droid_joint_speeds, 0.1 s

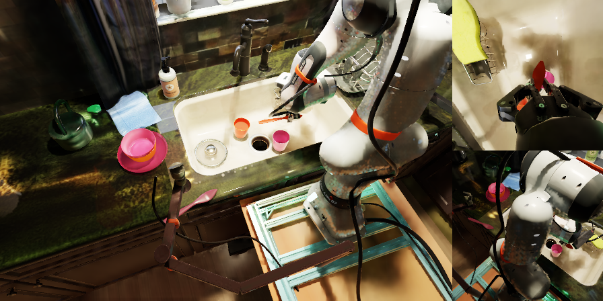R joints -1 12 -3 -158 -14 175 -74, 391 -17 -51, 6 -4 -100, -99 14 -6, 29. Camera -244 431 825, 52 -13 -84, -25 -97 0

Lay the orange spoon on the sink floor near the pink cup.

[-0.20, 0.23, -0.04, 0.22, -0.03, 0.02, -0.21, 1.00]
